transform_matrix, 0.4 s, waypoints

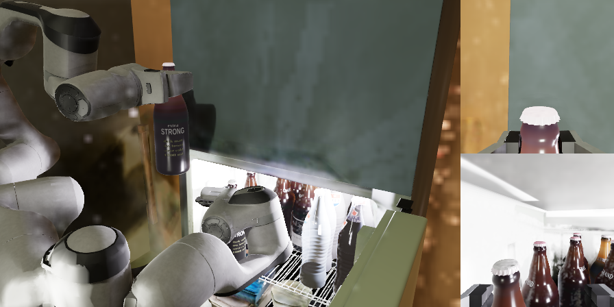R 549 -136 258, 63 77 -9, 77 -64 0, 76. L 353 -127 594, 82 57 8, 57 -82 0, 29. Camera 84 -994 684, 43 85 -31, 89 -45 0
right matrix: 0.055 0.772 0.633 0.549 0.072 -0.635 0.769 -0.136 0.996 0.003 -0.091 0.258; gripper: 0.076
left matrix: -0.070 0.571 0.818 0.353 -0.047 -0.821 0.569 -0.127 0.996 0.001 0.085 0.594; gripper: 0.029

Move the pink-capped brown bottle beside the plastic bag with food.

right matrix: 0.045 0.774 0.632 0.549 0.061 -0.633 0.771 -0.135 0.997 0.004 -0.076 0.257; gripper: 0.078
left matrix: -0.071 0.570 0.818 0.353 -0.048 -0.821 0.568 -0.127 0.996 0.001 0.085 0.595; gripper: 0.000
